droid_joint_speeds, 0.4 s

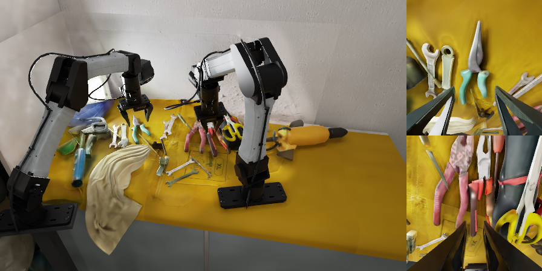R joints 20 90 59 -54 5 15, 269 -225 67, 11 -5 -99, 9 -99 6, 31. L joints -35 139 125 -77 0 -55, 383 41 47, -2 1 -100, 34 -94 -1, 70. Camera -552 -95 696, 78 -10 -62, -13 -99 0

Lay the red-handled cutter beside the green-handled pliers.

[0.00, -0.01, 0.00, 0.00, 0.00, 0.01, 0.69, 0.00, 0.00, 0.00, 0.00, 0.00, 0.00, 0.28]
